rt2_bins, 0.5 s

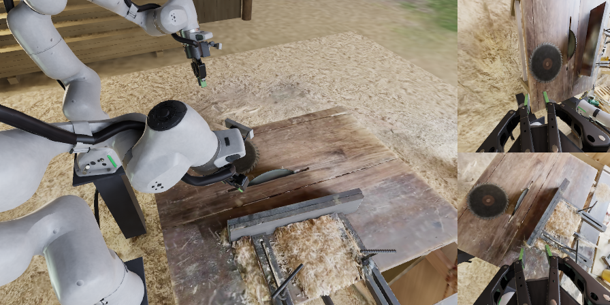R 387 -225 306, 41 14 -90, 56 -82 13, 51. L 454 368 253, 9 -38 -92, 7 -92 38, 36. Camera 228 -650 899, 22 66 -72, 95 -32 0

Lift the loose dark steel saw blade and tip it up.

0 140 164 102 116 127 176 109 147 138 77 81 139 122 151
